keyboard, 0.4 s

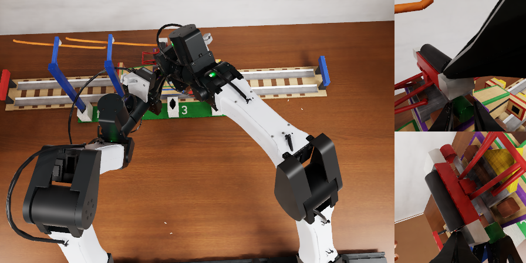R -89 697 468, -53 61 58, 42 79 -45, 0. L -97 734 452, 53 6 85, 85 -1 -53, 18. Camera 899, 0 93 37, 100 0 0

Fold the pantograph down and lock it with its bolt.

R> a2 f2 s2 L> s6 e4 l1 x18
